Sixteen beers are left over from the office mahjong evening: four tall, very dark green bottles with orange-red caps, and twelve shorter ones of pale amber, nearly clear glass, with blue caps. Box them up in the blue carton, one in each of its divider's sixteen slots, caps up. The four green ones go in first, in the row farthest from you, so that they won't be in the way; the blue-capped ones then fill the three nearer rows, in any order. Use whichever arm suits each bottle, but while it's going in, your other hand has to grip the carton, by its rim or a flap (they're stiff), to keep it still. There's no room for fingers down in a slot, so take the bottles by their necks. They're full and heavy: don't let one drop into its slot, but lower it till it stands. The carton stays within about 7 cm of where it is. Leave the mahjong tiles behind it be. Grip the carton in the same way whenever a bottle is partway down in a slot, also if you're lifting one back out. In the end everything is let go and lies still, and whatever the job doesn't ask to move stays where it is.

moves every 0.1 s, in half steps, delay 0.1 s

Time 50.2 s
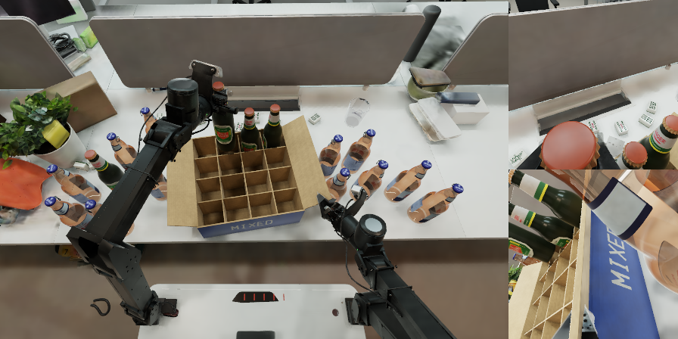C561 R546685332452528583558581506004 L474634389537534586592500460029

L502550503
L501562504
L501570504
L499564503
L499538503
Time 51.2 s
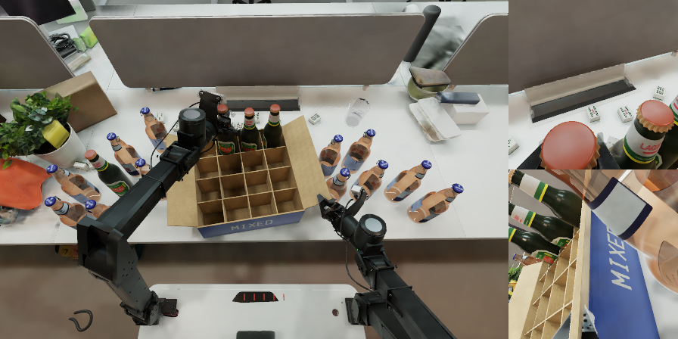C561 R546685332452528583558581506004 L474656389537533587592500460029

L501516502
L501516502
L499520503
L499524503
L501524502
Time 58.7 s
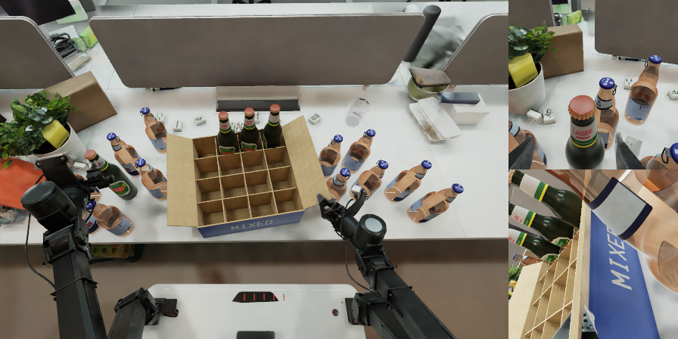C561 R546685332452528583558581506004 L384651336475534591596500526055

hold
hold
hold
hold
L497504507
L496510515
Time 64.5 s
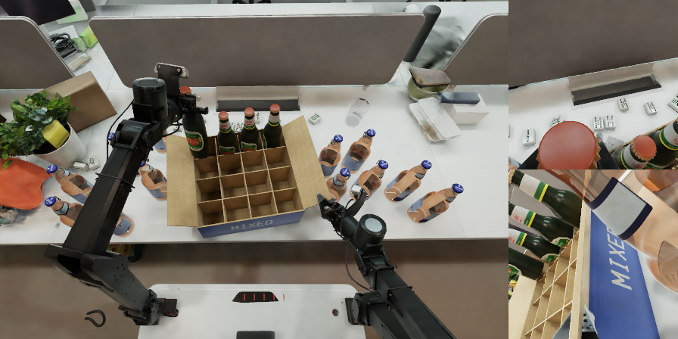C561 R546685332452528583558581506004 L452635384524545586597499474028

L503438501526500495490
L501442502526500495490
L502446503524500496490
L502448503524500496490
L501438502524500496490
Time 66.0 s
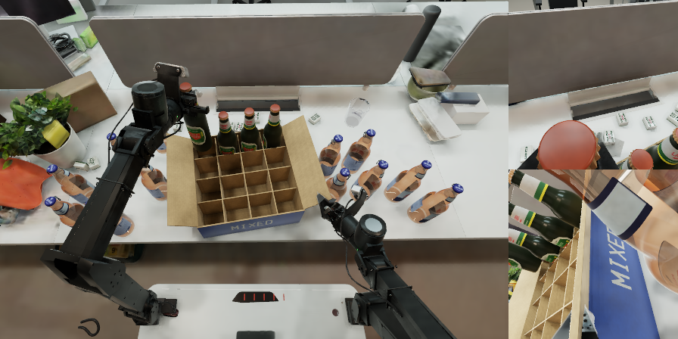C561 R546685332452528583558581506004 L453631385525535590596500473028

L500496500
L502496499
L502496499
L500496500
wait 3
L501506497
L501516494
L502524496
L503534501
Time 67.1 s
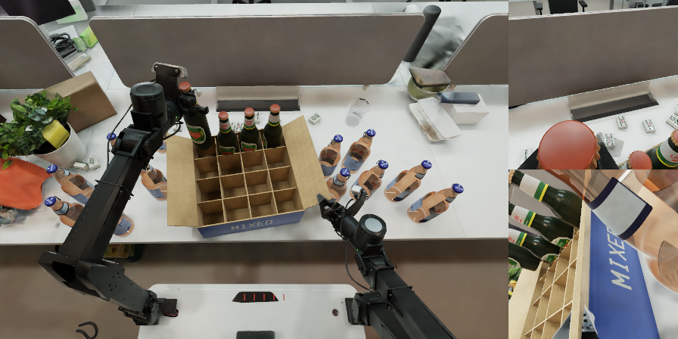C561 R546685332452528583558581506004 L453631384525533591596500473028

L501544502
L501548502
L499560503
L501572504
L501578504
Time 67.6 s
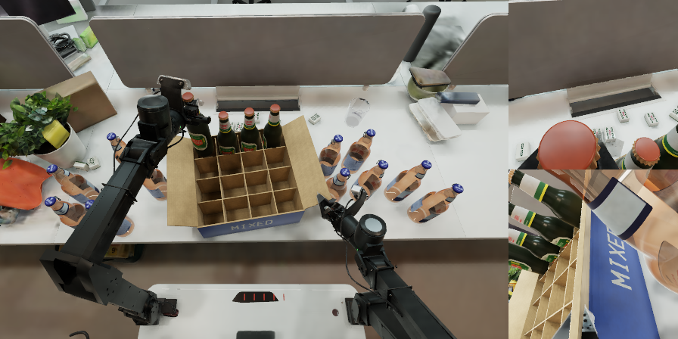C561 R546685332452528583558581506004 L453642384525534591596500473028

L501572504
L499548503
L501536504
L502534503
L501538502
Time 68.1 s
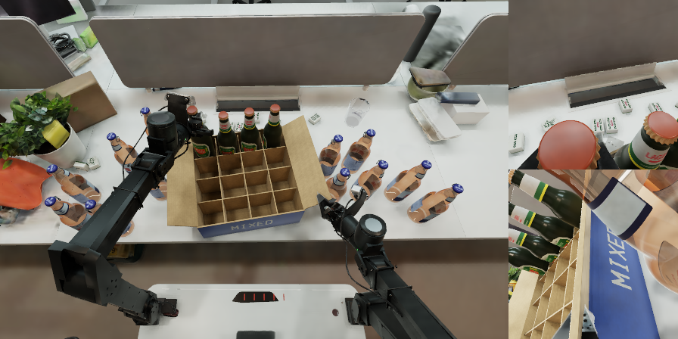C561 R546685332452528583558581506004 L453653385525533591596500473028

L501540502
L499536503
L499528503
L501528504
L501534504
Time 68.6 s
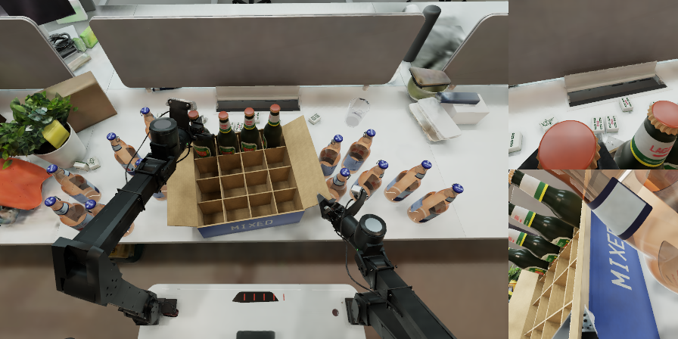C561 R546685332452528583558581506004 L453656384525532591596500473028

L499538503
L499538503494498502490
L499530503
L499524503
L498522501
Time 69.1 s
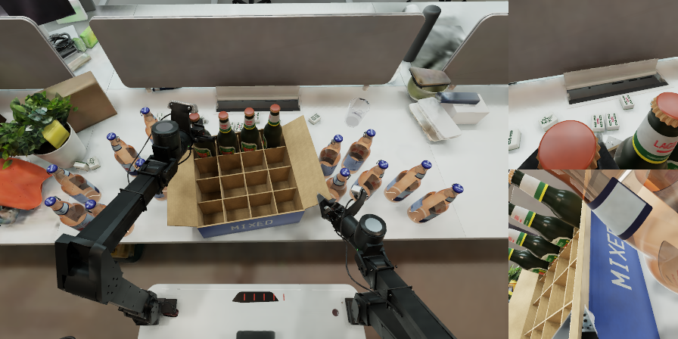C561 R546685332452528583558581506004 L453659384525533591596500473028

L498520501
L498522501
L498522501
L498518501
L498512501
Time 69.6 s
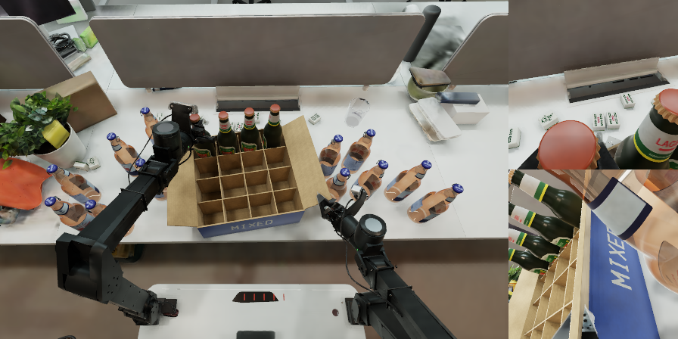C561 R546685332452528583558581506004 L453661385525534591597500474028

L500506500
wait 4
L500518500497502502490
L500538500494500502490
L501532502494502502520
L500522500494502502520
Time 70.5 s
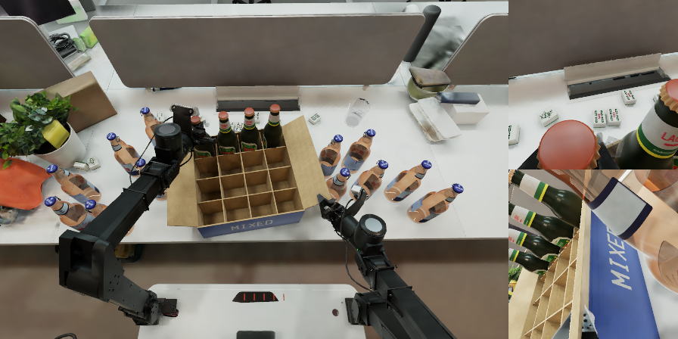C561 R546685332452528583558581506004 L453663385524534591597500474029

L499524496492502503517
L498562487479502504500
L498580487471500507500
L498582487471502507500
L498572487474500508500
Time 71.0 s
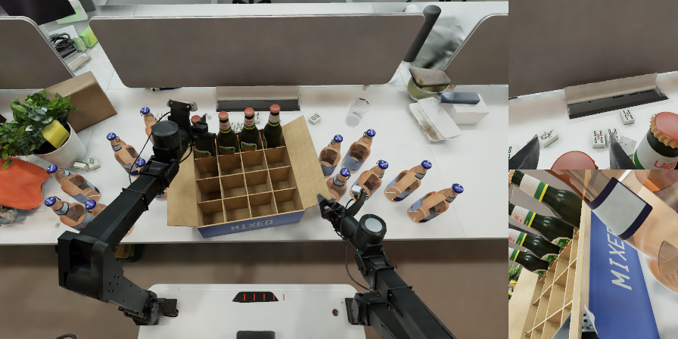C561 R546685332452528583558581506004 L453657386525526593596500474047

L497544481482500505515
L493510476489500502515
L488484465494500502509
L485472457
L473490448491498504500
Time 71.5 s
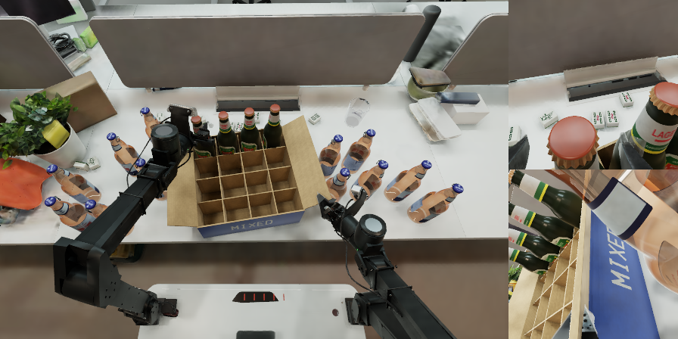C561 R546685332452528583558581506004 L452659382525532591596500473061

L462508446486496504500
L452516443482494505500
L452518443482496505500
L452520443479496504500
L452522443477496506500
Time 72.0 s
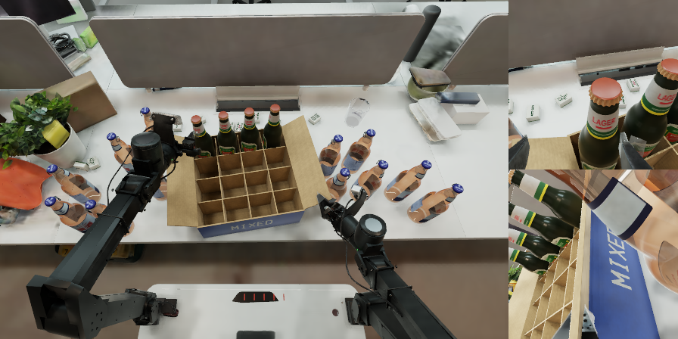C561 R546685332452528583558581506004 L443657370521539590597500477062

L451524441477494506500
L453524440476494504500
L453526440476494504500
L453526440476494504500
L453526440476494504500
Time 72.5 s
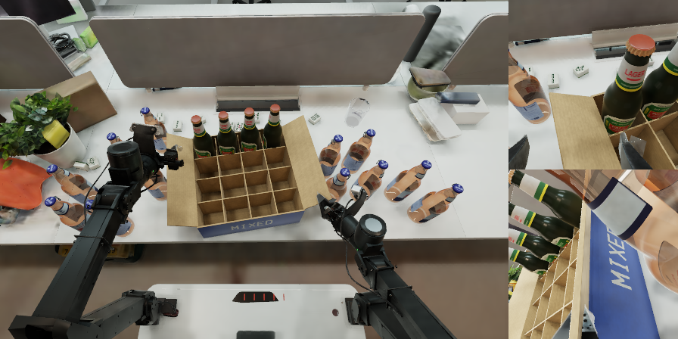C561 R546685332452528583558581506004 L431659357515550585598500482062

L453528440475492502500
L451532441477492501500
L456532445481492501500
L472526461486494500500
L479526468488494501500
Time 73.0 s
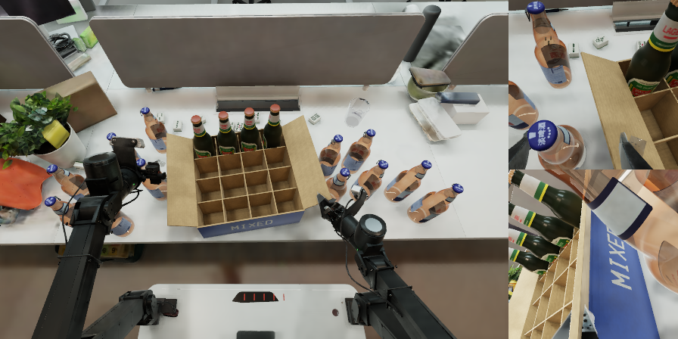C561 R546685332452528583558581506004 L419662345508561579600499490062

L478528471490494499500
L477528470490494499500
L482524473490496499500
L489520481493498500500
L492520481493498500500
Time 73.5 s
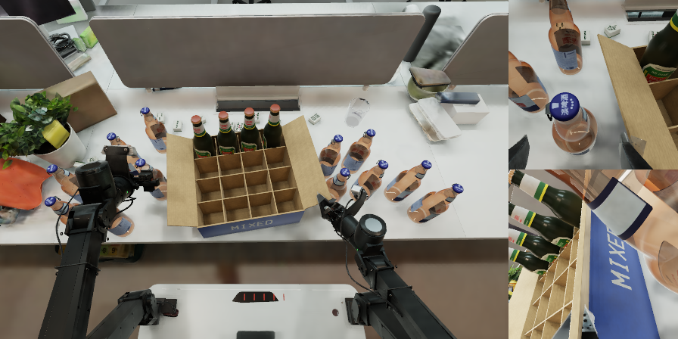C561 R546685332452528583558581506004 L414665341504563578600499495062

L492518484494496499500
L490516485494496499500
L490518485494496499500
L490516485494496499500
L494514487
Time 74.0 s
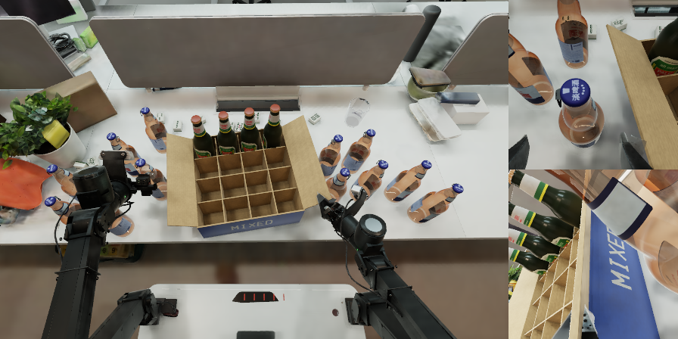C561 R546685332452528583558581506004 L412667339502563577600499497062

L499510491
L501510494
L501508494
L501508494
L501510494
L501508494
L501508494
L501506497
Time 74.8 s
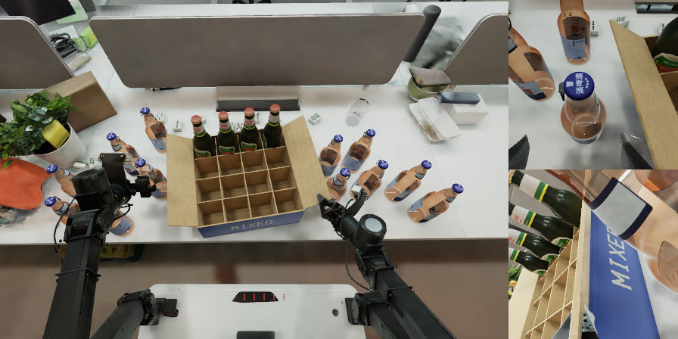C561 R546685332452528583558581506004 L412668338502564577600499498062

hold
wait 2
L500506507
L500512514
L500522532
L498528544
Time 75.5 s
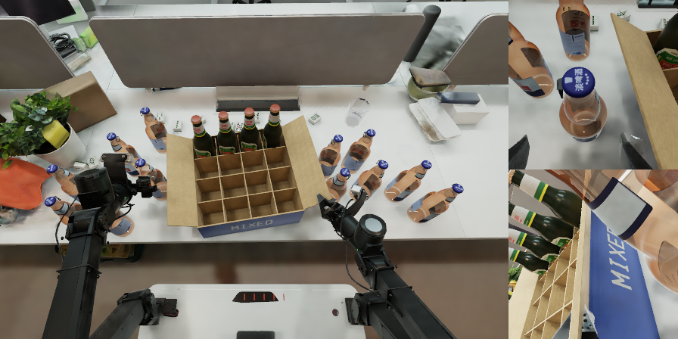C561 R546685332452528583558581506004 L412671339502566575600499498062

L496532551
L495532554506498501500
L497528553506498501500
L497526550506496501500
L497516538506496501495
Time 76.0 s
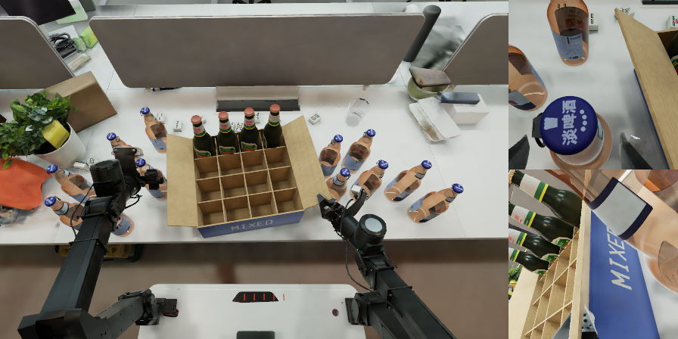C561 R546685332452528583558581506004 L412681351503566575600499497062

L496510527506496501495
L497500514504498499460
L496496508503498501460
L498494504503498501460
L498496504503498501460
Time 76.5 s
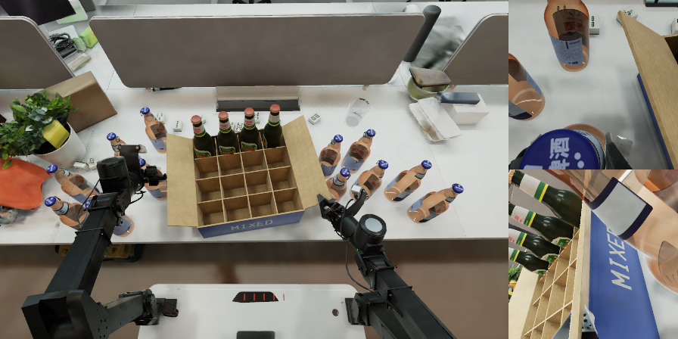C561 R546685332452528583558581506004 L412683353502565576600499498041

L498496504503498501460
L498494504503498501460
L497460509513498501490
L497426514521498503490
L498398511518500502490
L499368510518500502490
L502336513523502502490
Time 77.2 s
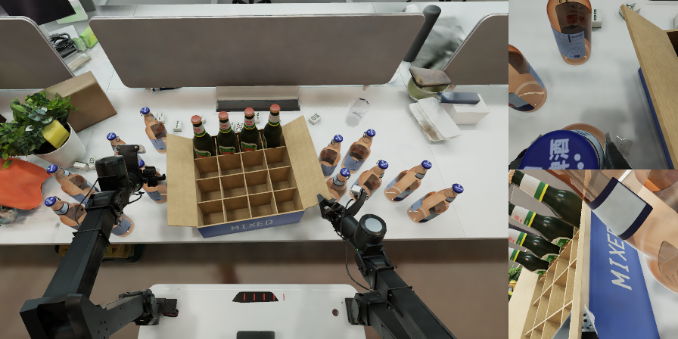C561 R546685332452528583558581506004 L411680351501569573600499499041

L503320512526502502490
L505324504523502502490
L508332497518500502490
L508340494516500502490
L509344496514502500490
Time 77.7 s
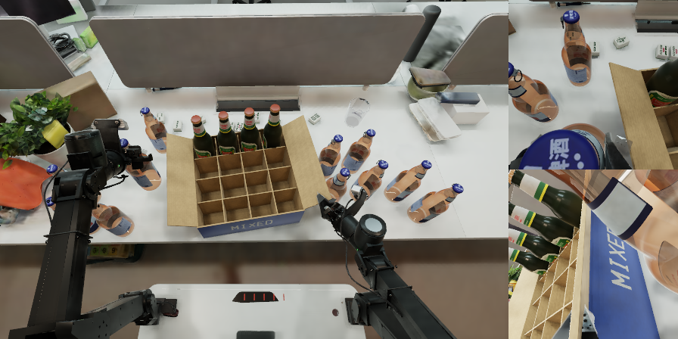C561 R546685332452528583558581506004 L412651350501567574600499500041

L521354498514504500490
L529362500516506502490
L542390505514510500490
L552412509516514499490
L562436514516516499490
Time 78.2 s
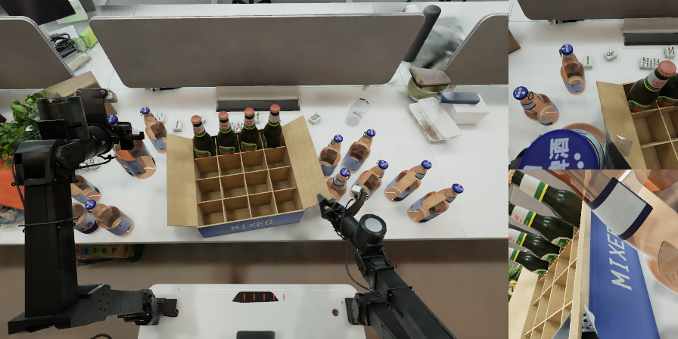C561 R546685332452528583558581506004 L419628350504568573600499495041

L568448519516518499490
L570456525518518498490
L571460527519518497490
L569466528521516498490
L569468531522516497490
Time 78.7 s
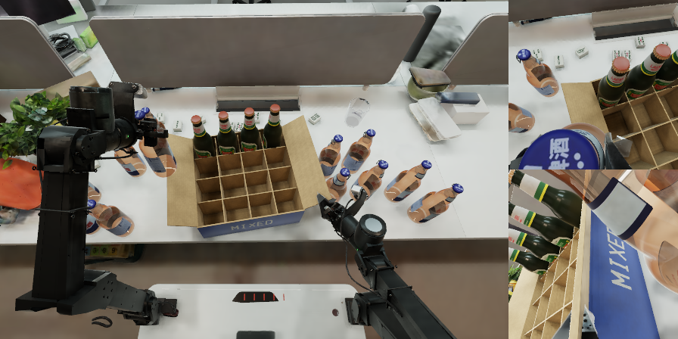C561 R546685332452528583558581506004 L433629352514571569598498482041

L567470535524514496490
L568474536523514494490
L565476536523514494490
L567476535523514494490
L567476535523512494490
